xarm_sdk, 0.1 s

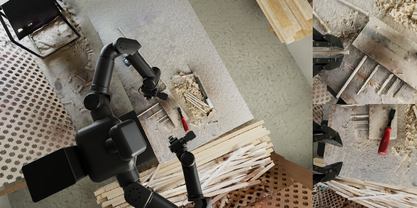R 280 -156 131, -1 0 -100, 14 -99 0, 47. L 274 226 60, 0 -1 -100, -73 -68 1, 12. Camera 211 -18 1404, 6 13 -99, 91 -42 0
right.set_servo_cartesian([280.4, -156.5, 130.8, -180.0, 0.7, 8.3])
right.set_gripper_position(424)
left.set_servo_cartesian([274.1, 225.6, 60.3, 179.6, -0.1, -46.9])
left.set_gripper_position(108)

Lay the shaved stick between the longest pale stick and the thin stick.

right.set_servo_cartesian([280.2, -180.1, 147.5, -180.1, 0.3, 7.6])
right.set_gripper_position(426)
left.set_servo_cartesian([277.4, 216.5, 59.0, 179.7, -0.1, -42.6])
left.set_gripper_position(0)
